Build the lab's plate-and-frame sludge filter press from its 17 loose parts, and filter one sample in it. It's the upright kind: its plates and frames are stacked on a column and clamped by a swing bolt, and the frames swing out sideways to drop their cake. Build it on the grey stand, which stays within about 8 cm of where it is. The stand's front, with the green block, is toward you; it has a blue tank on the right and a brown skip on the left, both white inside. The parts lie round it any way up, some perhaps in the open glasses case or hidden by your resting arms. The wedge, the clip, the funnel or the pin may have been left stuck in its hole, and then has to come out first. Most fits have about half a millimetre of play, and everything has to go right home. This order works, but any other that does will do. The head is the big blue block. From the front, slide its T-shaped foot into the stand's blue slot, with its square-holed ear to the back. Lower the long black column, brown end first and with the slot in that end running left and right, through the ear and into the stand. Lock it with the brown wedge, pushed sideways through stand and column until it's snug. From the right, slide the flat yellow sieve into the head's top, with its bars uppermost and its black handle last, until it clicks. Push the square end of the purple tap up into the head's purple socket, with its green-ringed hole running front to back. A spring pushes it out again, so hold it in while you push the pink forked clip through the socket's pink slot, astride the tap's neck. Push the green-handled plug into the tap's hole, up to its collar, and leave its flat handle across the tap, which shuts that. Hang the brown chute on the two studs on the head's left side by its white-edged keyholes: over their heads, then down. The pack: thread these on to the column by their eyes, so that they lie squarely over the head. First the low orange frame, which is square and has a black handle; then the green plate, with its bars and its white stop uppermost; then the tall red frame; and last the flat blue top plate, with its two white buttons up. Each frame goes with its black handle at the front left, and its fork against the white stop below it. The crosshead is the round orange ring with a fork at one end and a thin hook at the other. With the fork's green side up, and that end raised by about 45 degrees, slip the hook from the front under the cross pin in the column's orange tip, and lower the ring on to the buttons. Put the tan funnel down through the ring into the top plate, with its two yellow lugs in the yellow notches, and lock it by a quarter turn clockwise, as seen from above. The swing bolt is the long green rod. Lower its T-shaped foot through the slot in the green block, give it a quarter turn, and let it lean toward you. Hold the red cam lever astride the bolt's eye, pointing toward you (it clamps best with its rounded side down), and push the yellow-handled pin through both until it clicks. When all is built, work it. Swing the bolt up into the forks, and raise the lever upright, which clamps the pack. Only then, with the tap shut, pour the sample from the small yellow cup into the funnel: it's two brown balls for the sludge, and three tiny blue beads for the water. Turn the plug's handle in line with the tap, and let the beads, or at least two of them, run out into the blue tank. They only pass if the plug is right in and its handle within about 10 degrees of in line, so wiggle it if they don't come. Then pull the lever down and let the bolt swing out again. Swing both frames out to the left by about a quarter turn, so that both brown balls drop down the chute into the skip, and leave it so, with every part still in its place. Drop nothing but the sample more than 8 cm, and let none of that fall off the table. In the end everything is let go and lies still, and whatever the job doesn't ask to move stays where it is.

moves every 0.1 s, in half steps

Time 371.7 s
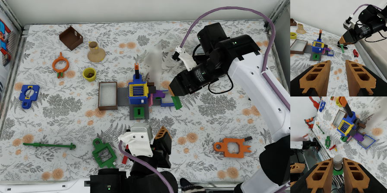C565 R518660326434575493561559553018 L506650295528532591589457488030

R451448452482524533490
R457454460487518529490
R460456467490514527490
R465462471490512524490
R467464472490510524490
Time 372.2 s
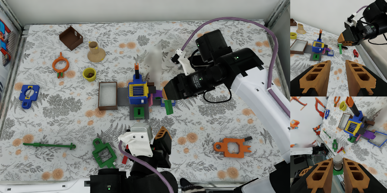C565 R513656322427568497562568540018 L506650295528532591589457488030

R472464471492508523490
R475464471493506522490
R475466471495504521490
R475468471494504519490
R476470470496502518490
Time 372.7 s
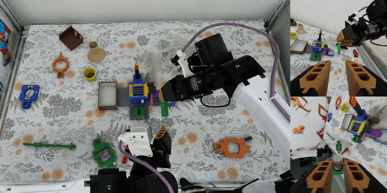C565 R510653319424565500561572533018 L506650295528532591590457488030

R480472475497500517490
R485474479499498516490
R487478482500496514490
R489480481500496514490
R488480479500494514490
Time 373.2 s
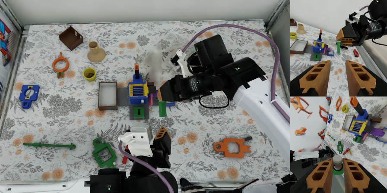C565 R509652319423563501561573531019 L506650295528532591590458488030

R489480478502494513490
R490480483501494512490
R492486489501496509490
R495494496
hold
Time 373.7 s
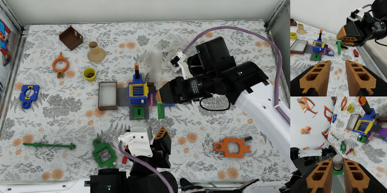C565 R508650316419559500555577533019 L506650295528532591590458488030

hold
hold
R502504499
R502504499
R503504500
hold
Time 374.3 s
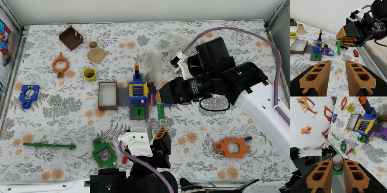C565 R508650316419559499555577532019 L506650295528532591590458488030

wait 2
L503500508
L507504513
L510506520
L513508522498502501500
L513510525
L515512524
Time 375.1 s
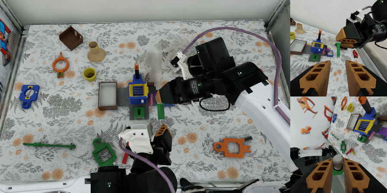C565 R508650316419559499555577532019 L507650297528531591589456488030

L516514523
L516516523
L516516526
L516516526
L516516526
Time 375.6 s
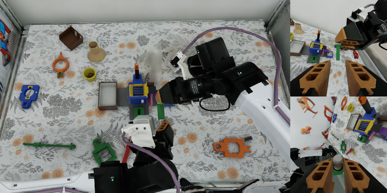C565 R508650316419559499555577532019 L508651301528532591589456488030

L514514520
L513514518
L514516520
L512516521
L512516516
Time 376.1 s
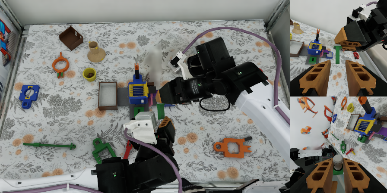C565 R508650316419559499555577533019 L509652303528532591589456488030

L509512513
L510510510
L509512509
L507512510
L507512510
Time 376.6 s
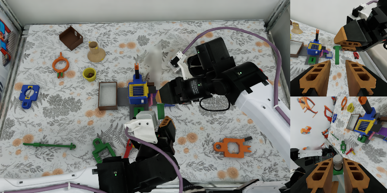C565 R508650316419559499555577533019 L510653304528532590589456487030

L506510508
L505506504
hold
hold
hold
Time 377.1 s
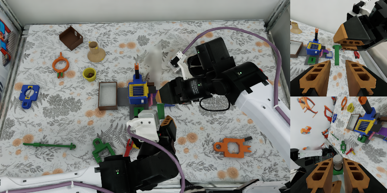C565 R508650316419559499555577533019 L510654305529533590590457487030

hold
L498500504496500498500
L497500507495500496500
L497500507495500496500
hold
hold
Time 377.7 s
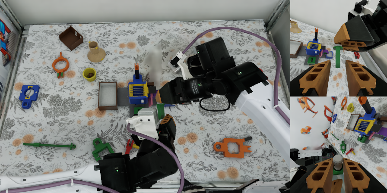C565 R508650316419559499555577533019 L510654306529534589589457487030

L499496498
L497496500498500497469
L497496500499500498469
L497496500499500498488
L497496500500500500492
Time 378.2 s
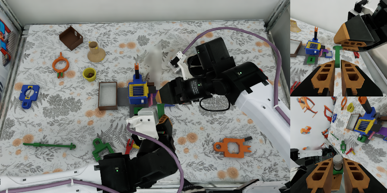C565 R508650316419559499555577533019 L511654306530534589589456487008

L497496500500500500492
L497496500500500500492
L497496500
L497496500
L497496500
L497496500
L497496500
L497496500
L497496500
L497496500
L497496500
L497496500
L497496500
L497496500
L497496500
R498498501502500499514 L498496501
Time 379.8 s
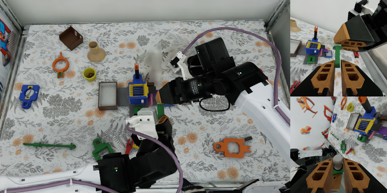C565 R508650316419559499555577532020 L510654305530535589589456487008

R498500501502500499512
R498500501502500499509
L504496502
L504496502
L504496502
L504496502
L504496502
R502498499 L504496502
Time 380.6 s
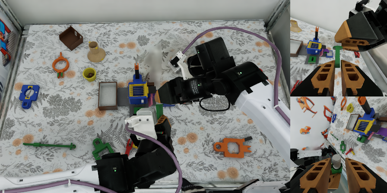C565 R508650316419559500556576533030 L510654305530535589589457487008

R504496499 L504498502
R512490499 L504498502
R519486499 L504498502
R529482496
R539480497
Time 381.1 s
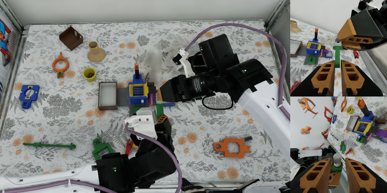C565 R510647317420560501556575534030 L510653305530534589589455487008

R546476492
R545474487494496502500
R530480483492494503500 L502504499
R515490480491494504500 L502504499
R502502479489494505500 L500504500
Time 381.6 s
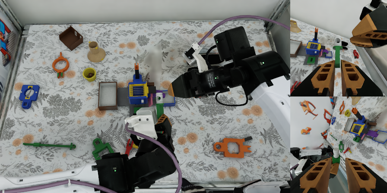C565 R516643318421561503558574535030 L510653305530534589588455487008

R500504483489496505500 L500504500
R500502486492496506500 L502504499
R498504487492496506500 L502504499
R500504490491496504500
R500506493492498503500
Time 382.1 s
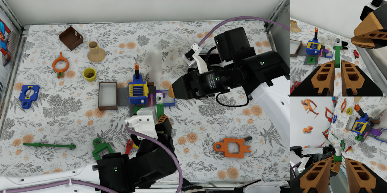C565 R516642316419559500556576534030 L510654306530534589589456487008

R502508496
R500508500
R500508500
R500510500
R501510502
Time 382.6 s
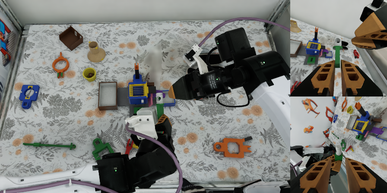C565 R516642316419558499555577533030 L510654306530534589589456487008

R501508502
R500504503
R500504503
R500504503
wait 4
R530504501509504496500 L511484509495498511492
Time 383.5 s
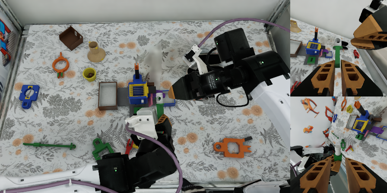C565 R517643316419559499555577533030 L510653306530534589589456487008

R560510501520508493500 L523468518491496521492
R574508501526510491500 L525464521488494528492
R584496497535510490500 L512498523484494536492
R584490494540508487500 L499538523481494546492
R580496495537508486500 L496558518480494548492
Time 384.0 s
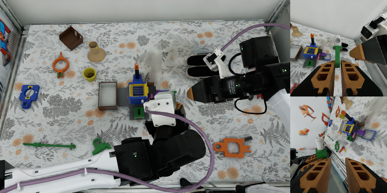C565 R531646318421560512560571537030 L518645311522541588594465493008

R581504493536508484500 L494570516478494548492
R586506493534508483500 L493572515475494547492
R576504493531506485500 L490566514477494541492
R577502494533506484500 L485578513476494542492
R577504491534506483500 L482590513473494544492
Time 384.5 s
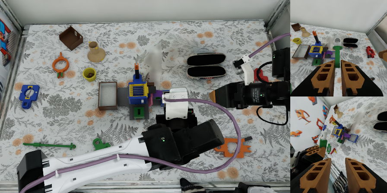C565 R548648319427562529568560542030 L521654316507552585599487500008

R567504491530506483500 L484584509475494540492
R569500490531504485500 L479592508475494540492
R572500490533504484500 L473596504475494540492
R576502490534504486500 L472596505475492537492
R573500489535504487500 L469602505475492537492
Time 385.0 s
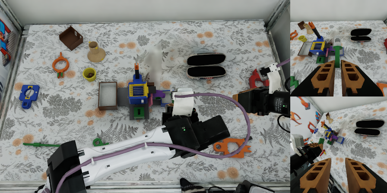C565 R566652319436562546577547544030 L521669320492560579600506506008

R571494489538502488500 L465606503474490536492
R572494490538502488500 L464608501474490536492
R544488493530498491500 L469580498478492528492
R513486493520492493500 L467580494480494527492
R490486493513490498500 L465578493483494524492
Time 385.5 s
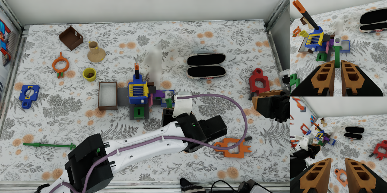C565 R579653319443558558581534547030 L519684322479564574597521509008

R485488493507492500500 L467580494483494524492
R485488493506494501500 L467570492483494522492
R485490493 L468564493484494519492
R491490494 L468554493486494518492
R492492496 L468552493487494517492
